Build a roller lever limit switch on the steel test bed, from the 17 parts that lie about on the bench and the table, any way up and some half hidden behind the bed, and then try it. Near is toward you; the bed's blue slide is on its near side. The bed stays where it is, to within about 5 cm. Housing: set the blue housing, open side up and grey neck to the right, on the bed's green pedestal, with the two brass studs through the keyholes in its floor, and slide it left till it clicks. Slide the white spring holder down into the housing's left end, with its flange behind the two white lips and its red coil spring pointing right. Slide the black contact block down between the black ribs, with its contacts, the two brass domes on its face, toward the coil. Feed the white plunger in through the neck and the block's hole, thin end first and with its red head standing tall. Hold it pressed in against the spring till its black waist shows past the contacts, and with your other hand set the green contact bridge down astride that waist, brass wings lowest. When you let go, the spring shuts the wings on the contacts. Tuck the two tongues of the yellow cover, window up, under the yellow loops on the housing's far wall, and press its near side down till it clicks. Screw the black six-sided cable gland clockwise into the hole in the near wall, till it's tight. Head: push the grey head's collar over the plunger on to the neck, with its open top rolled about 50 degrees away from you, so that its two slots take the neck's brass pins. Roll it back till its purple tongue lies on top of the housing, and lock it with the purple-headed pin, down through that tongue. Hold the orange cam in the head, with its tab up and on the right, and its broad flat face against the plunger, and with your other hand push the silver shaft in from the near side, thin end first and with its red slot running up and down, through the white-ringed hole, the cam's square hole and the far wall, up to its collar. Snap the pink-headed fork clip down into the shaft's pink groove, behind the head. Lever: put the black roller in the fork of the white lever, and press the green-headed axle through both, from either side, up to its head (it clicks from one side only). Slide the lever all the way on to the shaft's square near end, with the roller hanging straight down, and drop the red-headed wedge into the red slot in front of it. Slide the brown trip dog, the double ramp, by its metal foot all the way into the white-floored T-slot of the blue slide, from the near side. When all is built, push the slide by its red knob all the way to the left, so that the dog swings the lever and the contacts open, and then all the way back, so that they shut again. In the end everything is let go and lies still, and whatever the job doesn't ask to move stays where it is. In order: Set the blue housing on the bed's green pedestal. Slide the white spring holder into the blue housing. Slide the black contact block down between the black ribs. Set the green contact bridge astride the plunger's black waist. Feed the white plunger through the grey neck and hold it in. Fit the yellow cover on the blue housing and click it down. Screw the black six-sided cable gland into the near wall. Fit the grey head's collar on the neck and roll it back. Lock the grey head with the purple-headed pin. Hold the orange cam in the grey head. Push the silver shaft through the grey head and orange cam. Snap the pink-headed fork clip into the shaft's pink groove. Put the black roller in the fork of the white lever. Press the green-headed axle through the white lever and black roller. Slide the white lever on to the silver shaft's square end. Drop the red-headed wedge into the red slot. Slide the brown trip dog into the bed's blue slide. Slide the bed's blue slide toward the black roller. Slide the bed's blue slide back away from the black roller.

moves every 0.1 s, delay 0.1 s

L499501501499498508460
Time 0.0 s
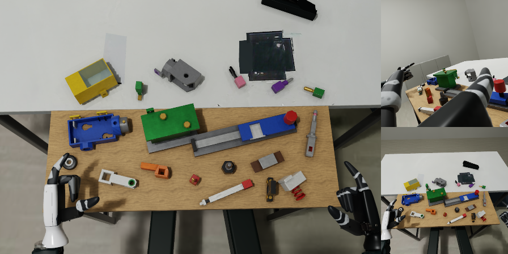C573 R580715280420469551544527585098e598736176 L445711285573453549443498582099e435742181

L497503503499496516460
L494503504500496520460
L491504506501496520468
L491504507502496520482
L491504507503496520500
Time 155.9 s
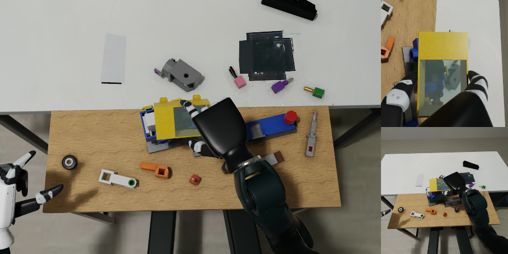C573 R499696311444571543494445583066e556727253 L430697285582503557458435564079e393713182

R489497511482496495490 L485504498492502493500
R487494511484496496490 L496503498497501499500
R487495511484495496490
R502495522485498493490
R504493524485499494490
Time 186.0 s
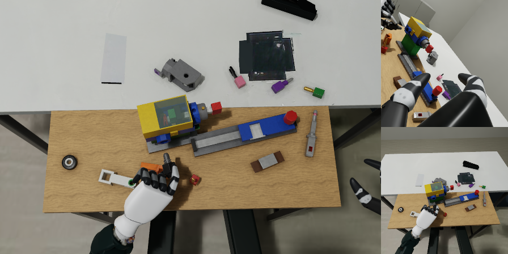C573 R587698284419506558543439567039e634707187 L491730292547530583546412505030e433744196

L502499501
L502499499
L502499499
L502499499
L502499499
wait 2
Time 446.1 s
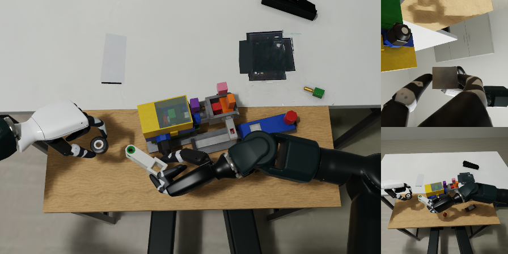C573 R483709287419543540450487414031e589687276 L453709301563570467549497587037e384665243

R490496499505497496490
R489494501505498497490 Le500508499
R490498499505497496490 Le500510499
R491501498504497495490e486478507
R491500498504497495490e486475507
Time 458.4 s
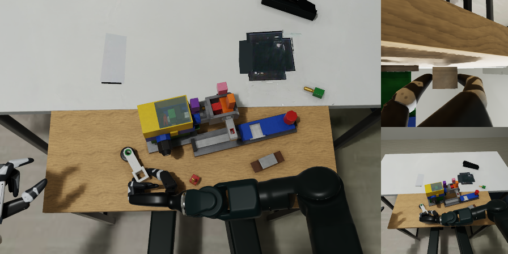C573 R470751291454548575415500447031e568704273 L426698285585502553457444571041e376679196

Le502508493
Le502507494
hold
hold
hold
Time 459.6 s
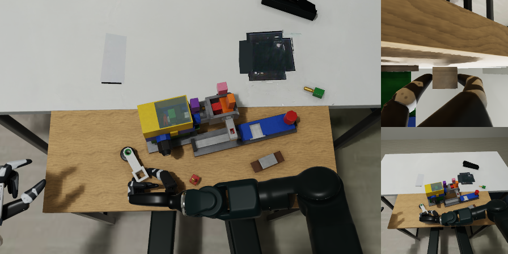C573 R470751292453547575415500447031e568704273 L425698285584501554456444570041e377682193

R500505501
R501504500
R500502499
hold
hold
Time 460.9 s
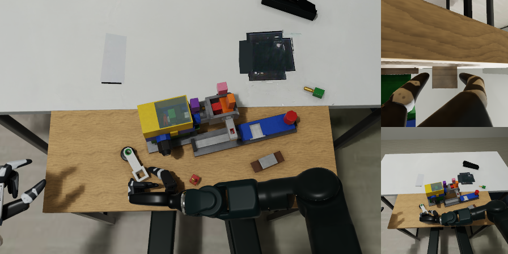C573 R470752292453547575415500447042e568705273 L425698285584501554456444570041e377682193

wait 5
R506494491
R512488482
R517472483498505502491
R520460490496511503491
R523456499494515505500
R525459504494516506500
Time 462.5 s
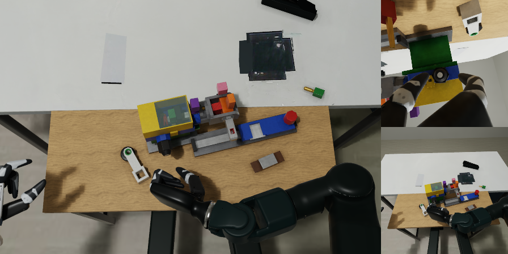C573 R488726290476554581403482483041e580700274 L425698285584501554456444570041e377682193

R534483518494516505500
R524491513496511503500
R525493513496512503500
R530492515494514504500
R524493512496511503500
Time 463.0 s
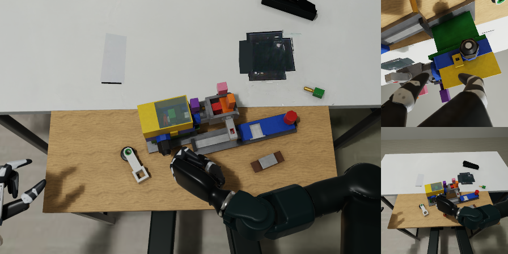C573 R502717298491560579404472511041e587697273 L425698285584501554456444570041e377682193

R526495514496512502500
R530495516494515504500
R524495513496511503500e512503494
R526497513495511502500
R531499515493514503500
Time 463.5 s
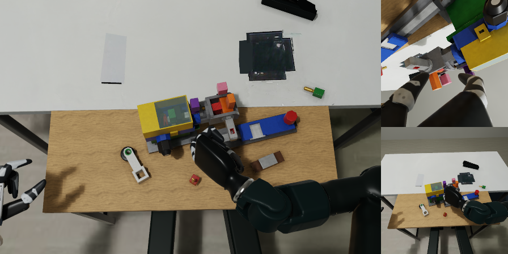C573 R513713305503565576411467531041e593696271 L425698285584501554456444570041e377682193

R525498513496512503500
R527499514496512503500
R531500517494515504500
R527500515495512503500
R527501515495512502500
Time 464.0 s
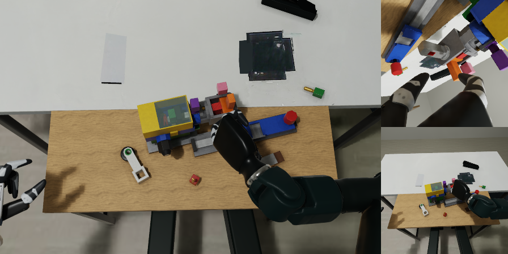C573 R525711312512572568422464552041e598696269 L425698285584501554456444570041e377682193

R530501517494515504500
R526500514496512503500
R526503513495512503500
R530504516493514504500
R526502514495512503500
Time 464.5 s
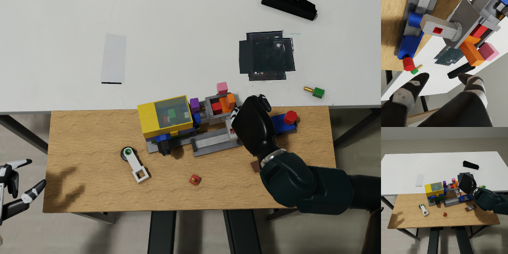C573 R537711319520578559437464569041e602694268 L425698285584501554456444570041e377682193

R527503515495512502500
R530505517493515504500e509491499
R525504514495512503500e507491499
R527503515496512502500
R529504517495514504500
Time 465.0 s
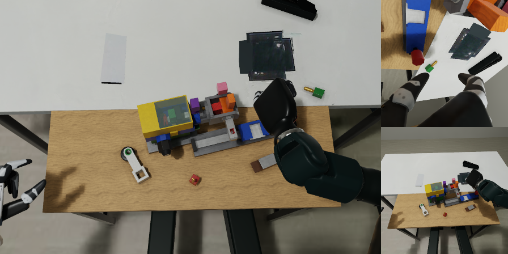C573 R549713326526585547455467583041e606692267 L425698285584501554456444570042e377682193

R523503513496512503500
R524506513495512503500
R527509516493514505500
R522507513495512504500
R522508513495512503500
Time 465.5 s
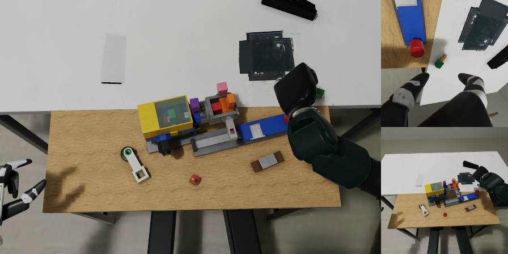C573 R561716334528590534476472593040e607692266 L425698285584501554456444570042e377682193

R525511515494514505500
R520509512495511504500
R519511512495511504500
R521515515494513505500
R516512512496511504500
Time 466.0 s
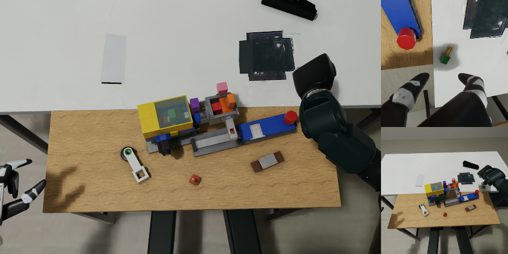C573 R573721340528594520498479598040e606692267 L425698285584501554456444570042e377682193

R514515511496511504500
R517519513495513505500
R514517510495510504500
R510520509495510504500
R509524509495511505500e481511505
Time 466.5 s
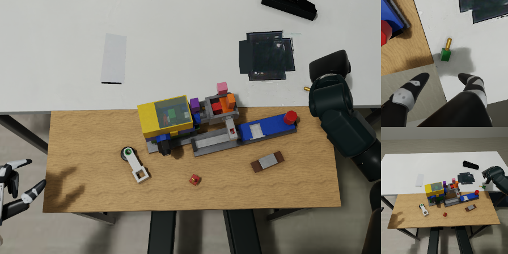C573 R583729345525596508519487597040e602693268 L425698285584501554456444570042e377682193

R509525508495511505500e481511504
R503525504495507503500
R499524501496505502500
R498519501497504502500
R498516501498504502500
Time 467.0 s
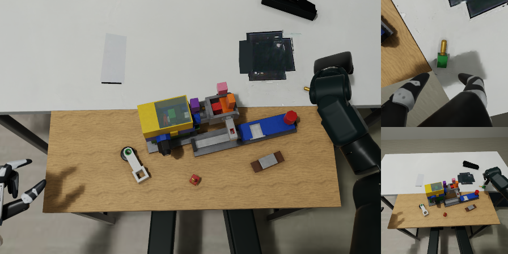C573 R587738349520598500534493594040e595696270 L425698285584501554456444570042e377682193

R499511500498503502500
R498509500
R498508500e493509499
R498509499499501501500e492510498
R497513497
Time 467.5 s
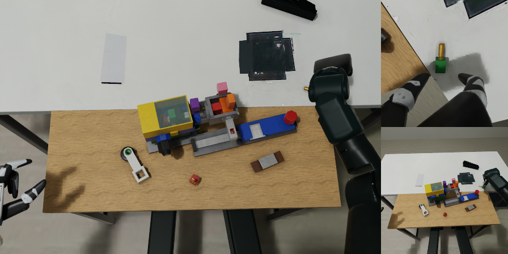C573 R588741350518598498538494592040e592698271 L425698285584501554456444570042e377682193

R497514496
R498508498
R499504499
hold
hold
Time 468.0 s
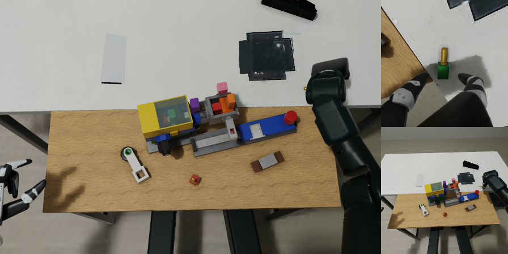C573 R588745349518598497539496592040e591700270 L425698285584501554456444570042e377682193

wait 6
R500507499500502501500
R500512499
R500514498499502501500
R500512498
R500510499
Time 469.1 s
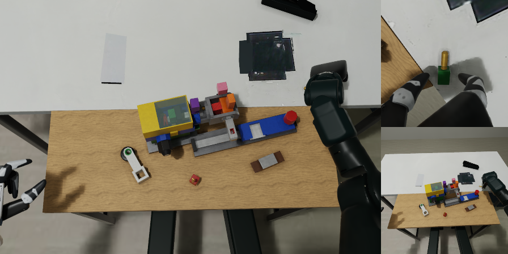C573 R587748349517599496540496592040e590702270 L425698285584501554456444570042e377682193

R500509499
R500508498
R500507498e494507498
R501507499e493508498
R498509498
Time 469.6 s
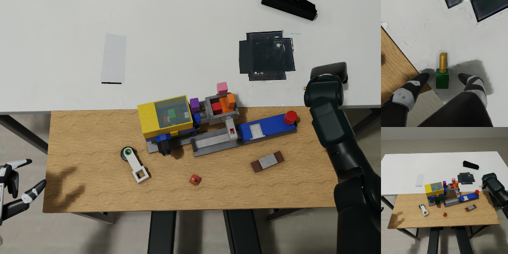C573 R589751349517599497541496591040e588703270 L425698285584501554456444570042e377682193

R497509497
R499504498499500500463
R500501499500500500463
R500501500500500500489
R501501500500500500489
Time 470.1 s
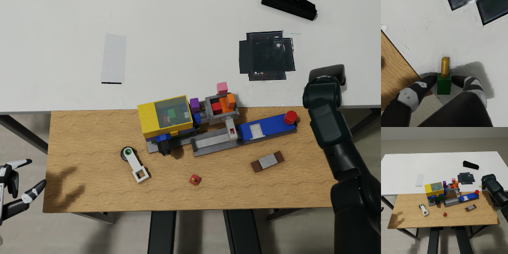C573 R588753349516599496541497591017e587705269 L425698285584501554456444570042e377682193

R500500500500500500489
R500500499
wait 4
R500488500 L503500500495502494492
R500476500 L506500500490504488492
R500470501502496504490 L512501500487506486500
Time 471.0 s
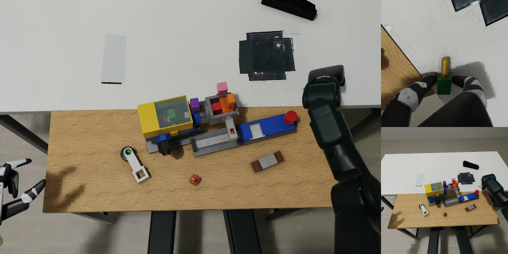C573 R587752348516599495541499591017e588705269 L425699285585499553454450573041e377682193

R499468501505493509490 L516500501488507487500e501505499
R497472496505491513490 L520499501488507486500e502510498
R497478492505491514490 L520498501489505485500
R496484487505491514490 L522500501488506486500
R492484487505491514490 L523501501488506486500
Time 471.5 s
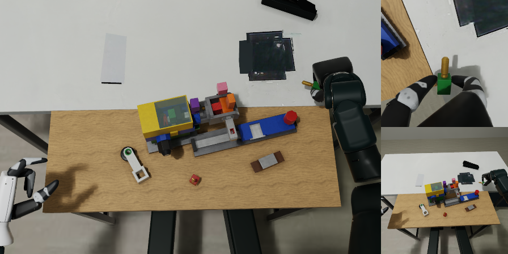C573 R582738347496600503528498596017e597704265 L433699285588489546453480586040e377684194

R489485486505491515490 L524500502488506486500e505518501
R487484486505491516490 L525500502487507485500e506523500
R486485485504492515490 L525498501489506485500
R485485485504492516490 L525498502489506486500
R482485485504493517490e512507486 L527499502488506485500
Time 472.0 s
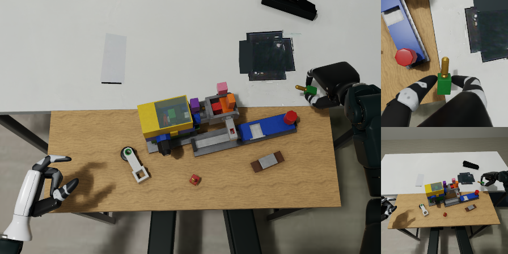C573 R575731341470595508515496599017e603708259 L442701286588478541460509591040e379690195

R482485485504493517490e510507487 L528500502488506485500e507521510
R484485485503494516490 L529499502488507486500e508523511
R483485485503495517490 L528498502489507485500
R479485484503495518490 L528497502489506485500
R476487483502494519490 L529498502488506485500
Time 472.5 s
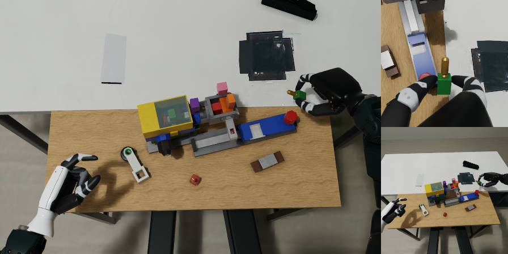C573 R565721334443581509505492600017e607712253 L454702287585465540474538589040e381699200

R474487483501494519490 L529499502488507486500
R474487483500495519490 L528498503489507486500
R474486483500496520490 L528499504489506486500
R474486484499497520490 L529499503489506485500
R473487483498498520490 L529499503488506485500
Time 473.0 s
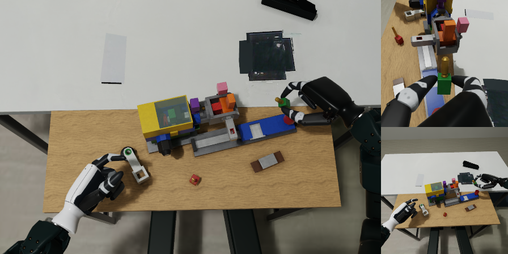C573 R553712326417556505499490599017e602720249 L468702289578452540498562578040e387708209

R472486483498498520490 L529500503488506486500e513515523
R472486483497498521490 L529499503488506486500e513513524
R473486483496498521490 L529499503488507486500
R473486483495498520490e477518488 L528499504488506486500
R472486483494499520490 L528500504488506486500
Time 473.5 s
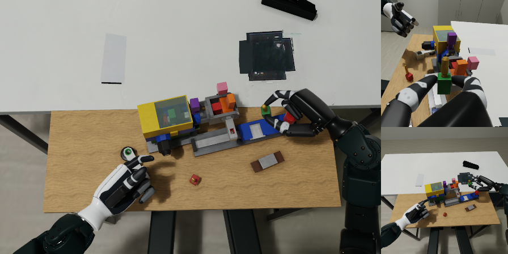C573 R541704318403526501499494600017e592729244 L481703290569443545522576561040e394716218

R474486484494499520490 L529500503488506485500
R474486483493499520490 L529500504488506485500
R475487484491500519490 L528500504488506486500e520513519
R476486484491500519490 L527500505488506486500e519511519
R478487485490500519490 L527499505488507486500
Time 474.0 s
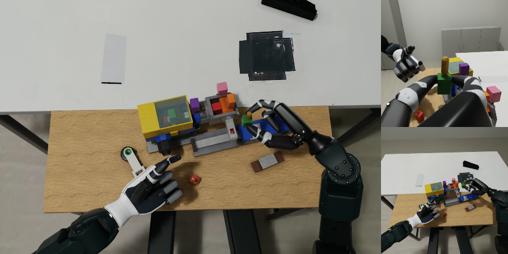C573 R531698311400495500499506600017e578736238 L494704292559438552547579540040e404725225

R479488487489501519490 L527499504488507486500
R482490489488501518490 L527498504488506486500
R485491490488500517490 L526498504487506485500
R490494494492500511490 L526497505487506485500
R481489493496497510490e446490501 L524497506488506485500
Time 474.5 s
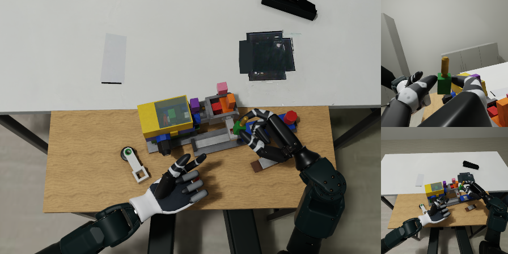C573 R528697308404473509502525597017e558740233 L506704294549438561568571517040e414731231

R480484493502495506490 L523497506488506485500
R493492498501498502490 L521497506489506486500
R499497500 L515497503493504491500
R499497500 L512496503494504492500
R499498500 L511496504492504491500
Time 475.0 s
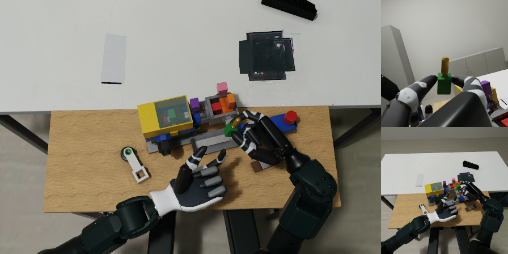C573 R523694306406467506497526597017e546738234 L515703296542440569583556499040e424735234

L511496504493504491500
L507496502496503495500
L504496503498502497500e501497508
L503495505
L504495506499501498500
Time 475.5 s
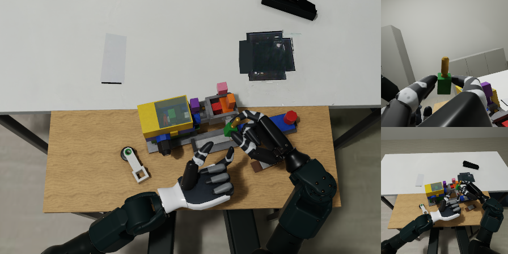C573 R523694306406467505496526597017e546737234 L518702298539442572588547491040e428736236

L504496506498501498500
L504496505
L503496502
L501498501
hold
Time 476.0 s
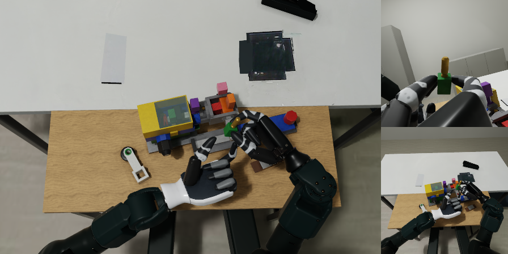C573 R523694306406467505496526597017e546737234 L520700300538443572588546489040e430735239

hold
L504496505498500498500
L506494509497499496500
L507494509497499497500
L507493510
L506491512
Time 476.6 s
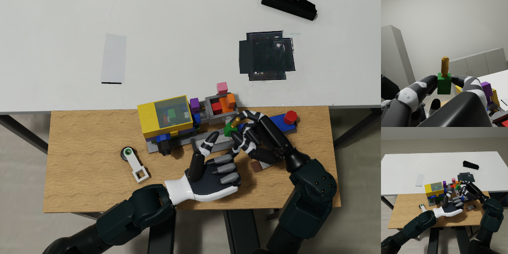C573 R523694306406467505496526597017e546737234 L521699302536444575590542489040e432735240

L505491510
L504493507
L502497503500501500464
L501499502500500500464
L501501500500500500487
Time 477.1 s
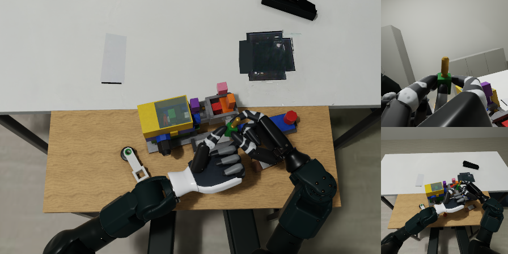C573 R523694306406467505497526597017e546737234 L523696306535444575590542489018e435734245

L501501500500500500487
L501501500500500500487
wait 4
R500500500501500501522
R500500500500500501522
R499500499500500500515
R500500500500500500505
hold
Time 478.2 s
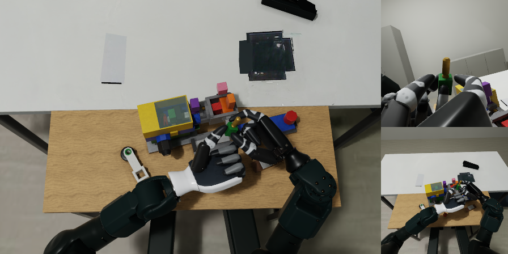C573 R523694306406466506497526597027e546737234 L523696307535444575590542489018e435734245

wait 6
R512504499503501498500
R524508498506502496500
R535510496508506493500 L498488500506496502490
R539511493509509491500e544514484 L497477500511492503490
R530508493507508492500e542513483 L498477499509494502490
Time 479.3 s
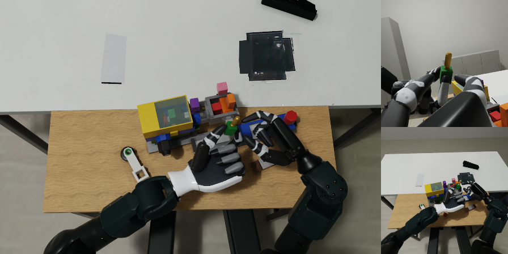C573 R529695305405469506500518598027e550738234 L523695307534442574590543492018e435734245

R534513493506509489500 L498479498510495502490
R538510491509510489500 L495480500512492504490
R531506491508509492500 L495484500510494503490
R530505491507509492500e527505482 L495485499510494503490
R533504488509509491500e530505480 L493485500513493504490
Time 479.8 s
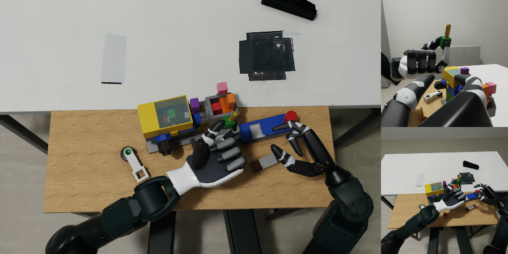C573 R545696301403481516516500599027e565743226 L520685307528429565587548514018e436733247

R530506490507508491500 L494488500510494502490
R532507490507509491500 L492489500510494503490e500500499
R533504487509509490500 L490489501513493504490
R528503490507508492500 L492491501510495503490
R528503490507508492500 L492492501510495504490
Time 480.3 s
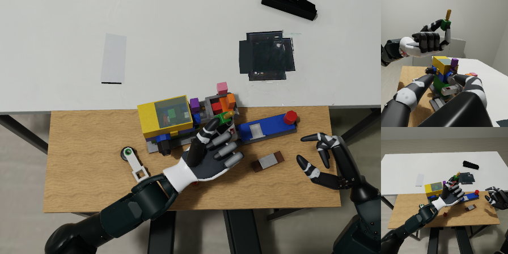C573 R560697295404491527528482594027e574744219 L517678306526419552581547533018e436732248

R532502488510509491500 L489491501513494505490
R527503490507508493500 L491493501511495504490
R527504490506508492500e518500482 L490494502511495505490
R530503488510509490500e519499481 L488492501514494506490
R525503491507508493500 L491494502511496504490
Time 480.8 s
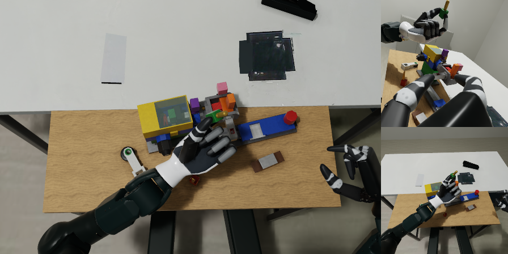C573 R572697290408499539537464586027e580744213 L513674306528411537574544550018e432730249

R524504491506508493500 L490495503511496504490
R527502488510509490500 L488494501515495507490
R528501489512512489500 L484494502517494508490
R524503491511512489500 L484494503518494508490e485490503
R512503496506507493500 L484495504518495509490
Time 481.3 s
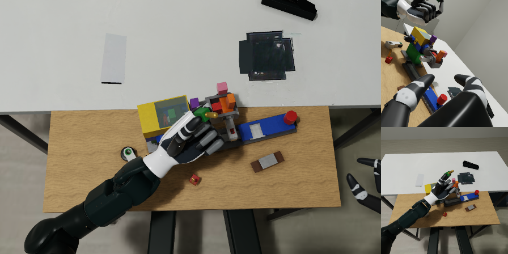C573 R585697285416504554542443570027e585744207 L508671306535407516566536567018e426726251

R504503499501502498500e506499492 L484496504517495509490
Re506499492 L482496504517495510490
R501503500 L482497503517495510490
R502502500 L482497503517495510490
L482497504517496510490
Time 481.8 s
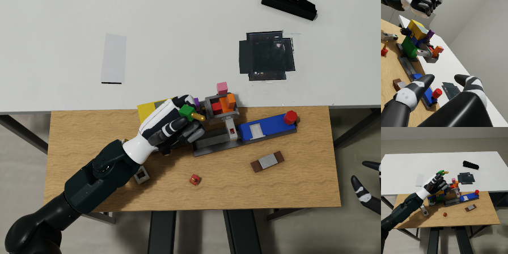C573 R586697284418505557543439567027e586744205 L501670305549413490556523580018e418720253

L482498504517497511490
Re507499493 L482498504517496512490
Re507498492 L482499504516496512490
L482499503516497512490e487485502
L482501503516498512490e489486502
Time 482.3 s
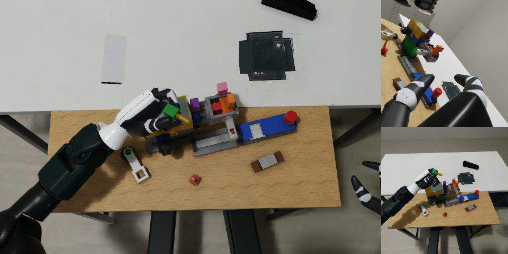C573 R587698284418506557542439567027e587744203 L494670306565431470549508587018e411712255

L481501504516498512490
L482502504515497513490
Re507498493 L482502503515497514490
Re508498492 L482503502515498514490
L482504502515498514490e492488500
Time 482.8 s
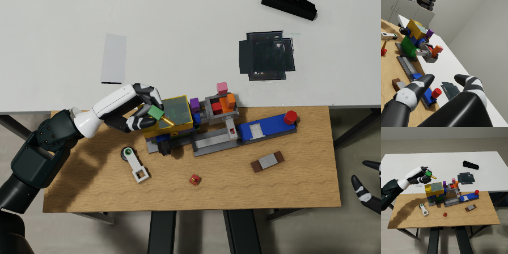C573 R586697284418505557543439567027e588743202 L487673306579457456547495588018e405704255

L483506502514498515490e493491500
L483505502513498514490
L483507503512498515490
L483508502513498516490
Re507498493 L483510501513498516490e493490498
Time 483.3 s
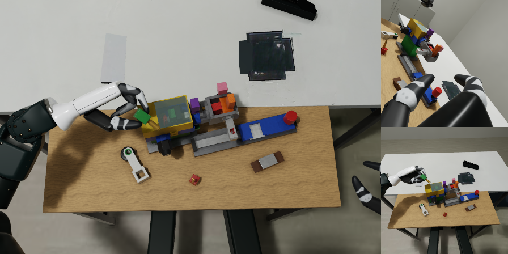C573 R587698284418506557543439567028e590743201 L480679306587491452547487587018e401698255

Re508497492 L484512500512498516490e494494497
L485513501510498515490
L485516500510498517490
L485518499510498517490
L486519498510499517490e494496495
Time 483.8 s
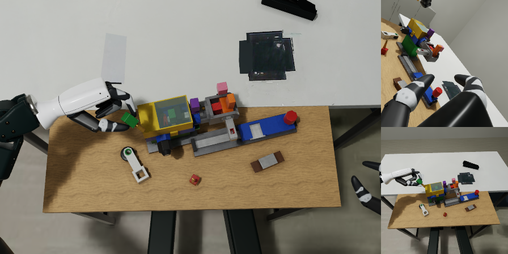C573 R587698284418506557542439567028e592742199 L473687307586526457548484586018e397694254

L488523499509498518490e496500494
Re508497493 L489522499509498517490
Re509497492 L490529497508498517490
L488532498508497517490
L491535497506497516490
